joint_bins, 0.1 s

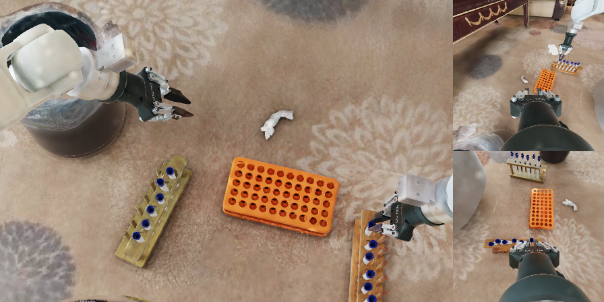R joints -26 54 -24 66 -15 -4 -65, 449 -200 125, -5 34 -94, 99 13 0, 14. L joints 26 -31 24 -91 -33 27 36, 505 196 295, 32 -54 -78, -87 -49 -2, 25. Camera 87 -15 1212, 36 12 -92, 31 -95 0

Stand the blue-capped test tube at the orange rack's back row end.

128 125 129 134 129 125 125 0 130 125 128 128 128 127 123 63
